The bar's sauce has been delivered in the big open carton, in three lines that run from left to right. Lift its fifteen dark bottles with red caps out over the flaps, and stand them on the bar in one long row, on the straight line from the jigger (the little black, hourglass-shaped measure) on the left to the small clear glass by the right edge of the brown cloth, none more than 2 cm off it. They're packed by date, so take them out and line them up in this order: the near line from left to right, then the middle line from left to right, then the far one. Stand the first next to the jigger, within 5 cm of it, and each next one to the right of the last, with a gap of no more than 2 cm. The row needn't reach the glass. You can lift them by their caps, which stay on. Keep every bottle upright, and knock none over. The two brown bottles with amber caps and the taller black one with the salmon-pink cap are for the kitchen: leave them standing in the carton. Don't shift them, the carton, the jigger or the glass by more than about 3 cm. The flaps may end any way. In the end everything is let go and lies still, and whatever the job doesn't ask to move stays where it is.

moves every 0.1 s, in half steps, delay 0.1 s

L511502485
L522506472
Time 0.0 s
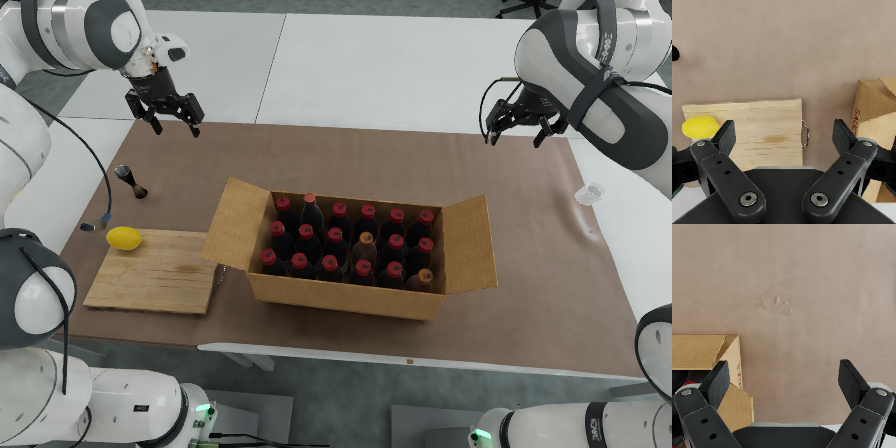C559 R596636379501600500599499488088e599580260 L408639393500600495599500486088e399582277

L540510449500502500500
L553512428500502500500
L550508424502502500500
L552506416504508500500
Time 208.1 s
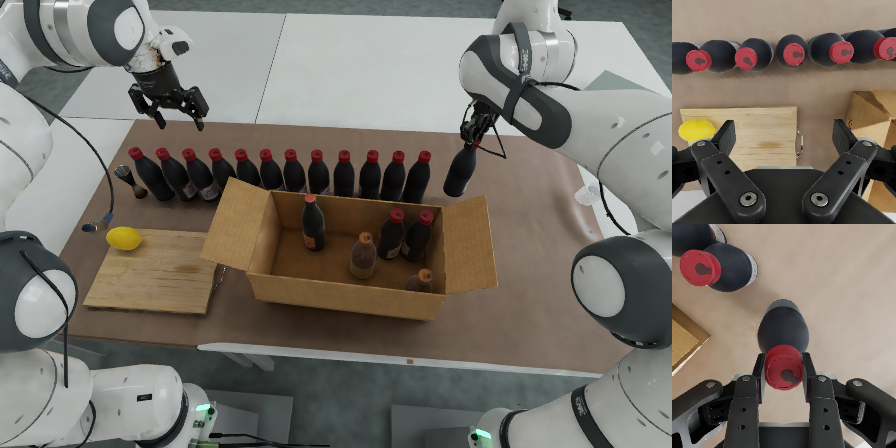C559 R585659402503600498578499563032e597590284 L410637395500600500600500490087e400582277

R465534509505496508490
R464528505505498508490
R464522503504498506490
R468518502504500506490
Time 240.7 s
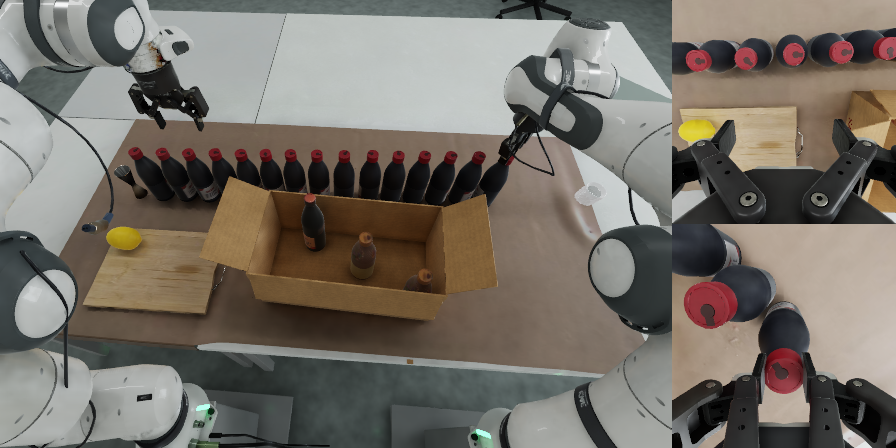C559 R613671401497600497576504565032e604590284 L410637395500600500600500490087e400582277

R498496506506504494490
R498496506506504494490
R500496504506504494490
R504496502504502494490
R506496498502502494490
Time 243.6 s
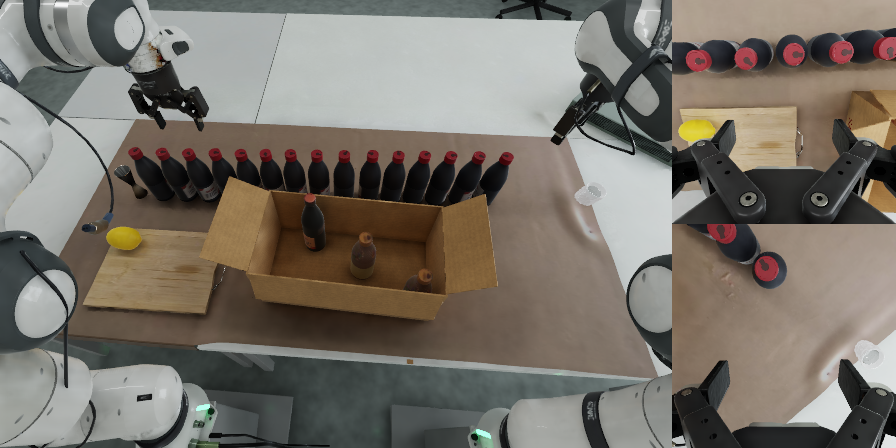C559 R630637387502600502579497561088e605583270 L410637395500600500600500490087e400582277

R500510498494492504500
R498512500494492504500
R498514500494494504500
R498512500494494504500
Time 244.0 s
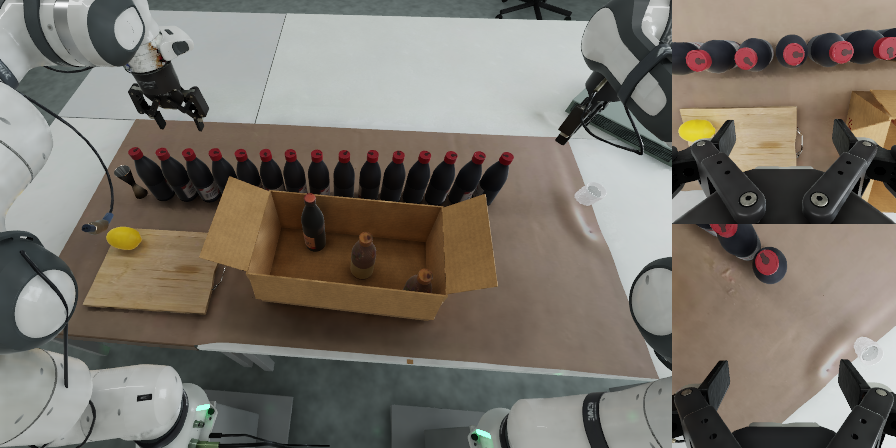C559 R630637386502600501578498562088e605583269 L410637395500600500600500490087e400582277

R498512504496496504500
R499510508498496504500
R499508510
R499504510
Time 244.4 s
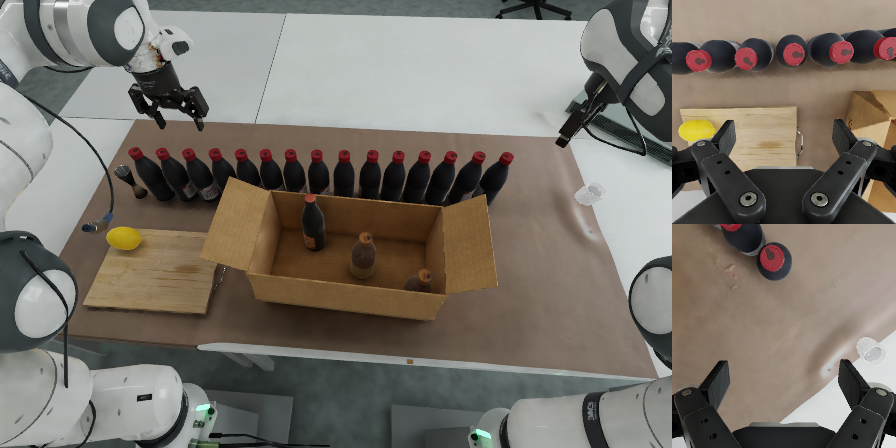C559 R630638386502600500577499564088e606583269 L410637395500600500600500490087e400582277

R497500508
R496498506
R496496502
R498496500
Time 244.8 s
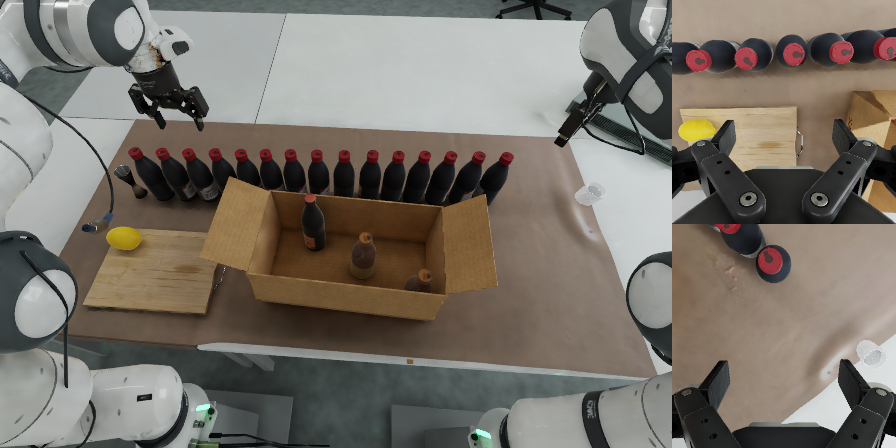C559 R630638387500600500577500564088e606584271 L410637395500600500600500490087e400582277

R498498498
hold
hold
hold
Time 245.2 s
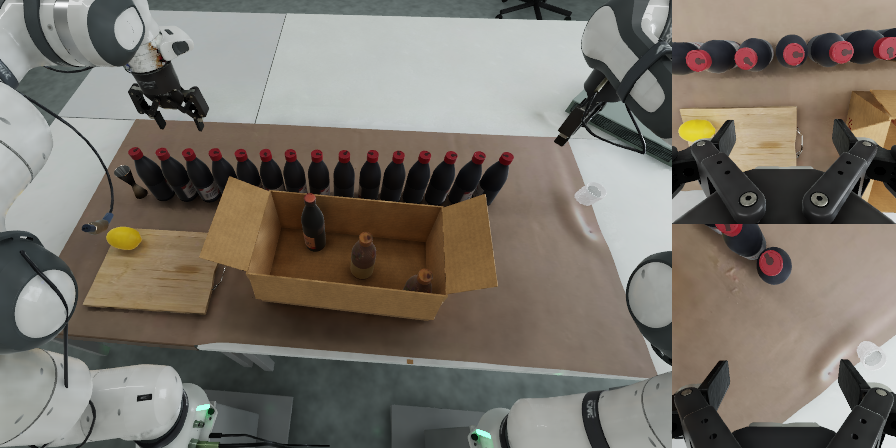C559 R630638387500600500577500564088e606584271 L410637395500600500600500490087e400582277

hold
hold
hold
hold
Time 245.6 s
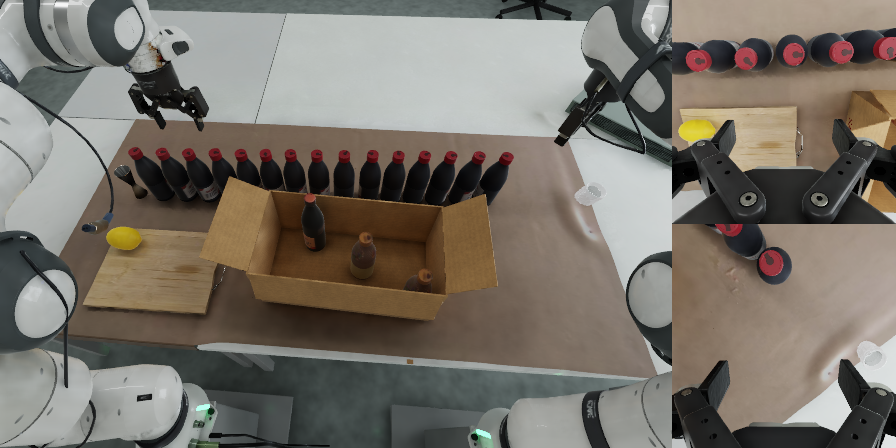C559 R630638387500600500577500564088e606584271 L410637395500600500600500490087e400582277

hold
hold
hold
hold
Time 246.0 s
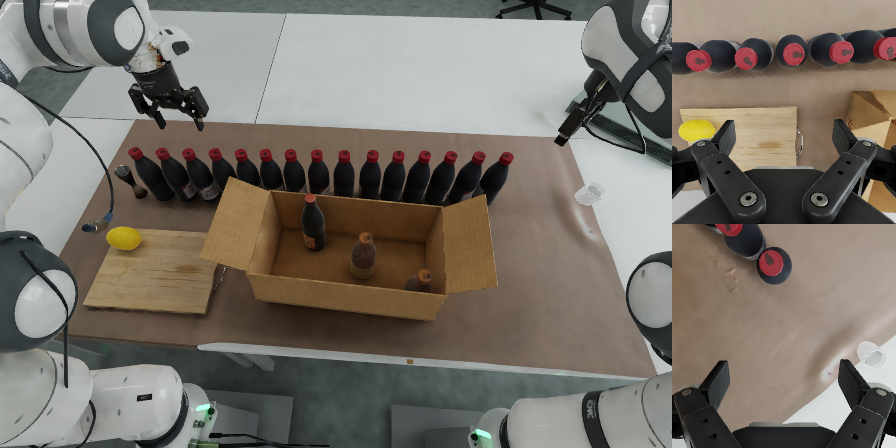C559 R630638387500600500577500564088e606584271 L410637395500600500600500490087e400582277

hold
hold
hold
hold
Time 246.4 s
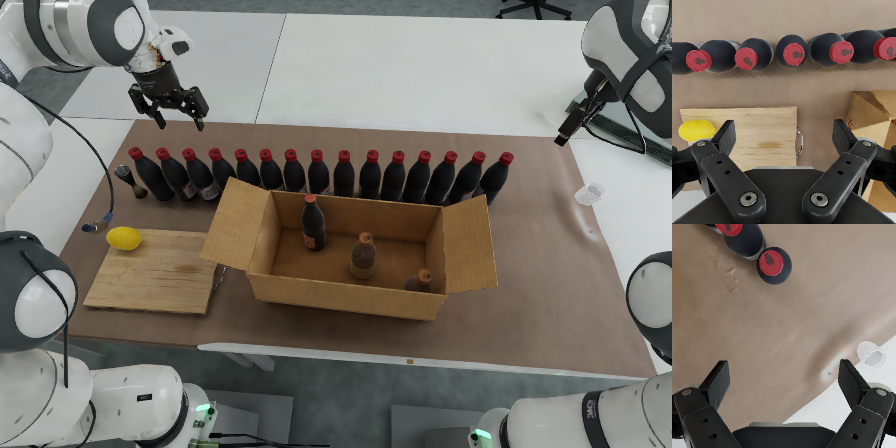C559 R630638387500600500577500564088e606584271 L410637395500600500600500490087e400582277

done
